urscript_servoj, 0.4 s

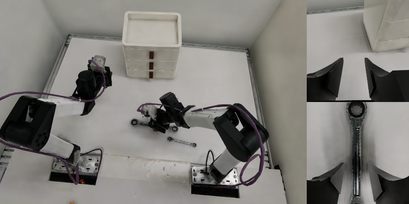R joints 42 96 40 -1 -26 -34, 208 -27 28, 6 65 -75, 100 -7 1, 49. L joints -13 86 28 45 -6 0, 409 231 151, 97 -11 -22, -12 -99 0, 41. Camera -123 -25 896, 46 2 -89, 8 -100 2
servoj([0.7287, 1.6745, 0.7044, -0.0177, -0.4461, -0.5927]) # right
rq_move(117) # right
servoj([-0.2183, 1.5002, 0.4973, 0.7814, -0.1002, -0.0077]) # left
rq_move(140) # left

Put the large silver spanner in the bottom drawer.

servoj([0.7420, 1.7327, 0.7048, 0.0326, -0.4226, -0.5803]) # right
rq_move(120) # right
rq_move(139) # left
